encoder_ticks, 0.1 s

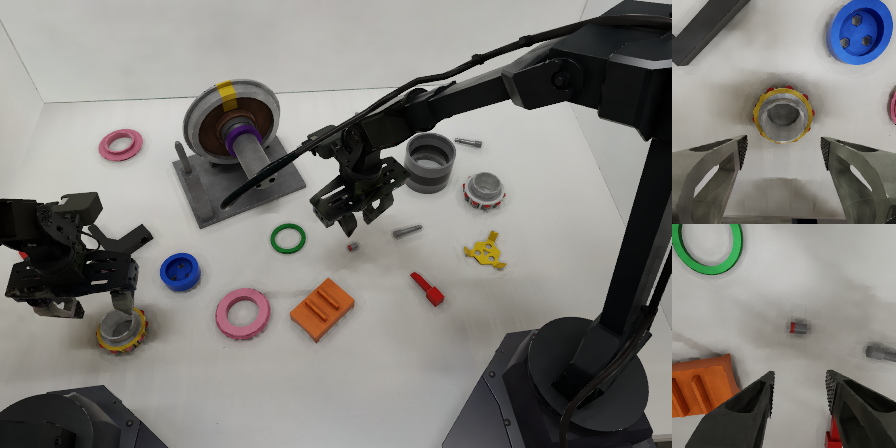R joints 32 17 29 0 42 6, 299 -94 87, 1 4 -100, 45 -89 -3, 32. L joints -1 -6 59 0 37 1, 208 284 92, -1 0 -100, -6 -100 0, 64. Camera -119 -3 715, 56 -8 -83, -15 -99 -1
2410,2246,2382,2051,2520,2111,32,2033,1981,2719,2048,2467,2058,64

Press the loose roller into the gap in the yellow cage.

2399,2281,2360,2070,2518,2126,32,2033,1981,2719,2048,2467,2058,64
